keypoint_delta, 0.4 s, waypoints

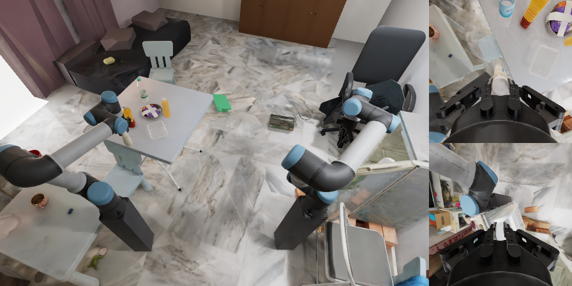R 682 967 756, -8 94 -33, 23 34 91, 18. L -562 1056 920, -6 100 4, 72 2 69, 36. Camera 2066, 0 79 62, 100 0 0

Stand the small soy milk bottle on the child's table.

R500500500500500500500500500 L400519430460500478522501521
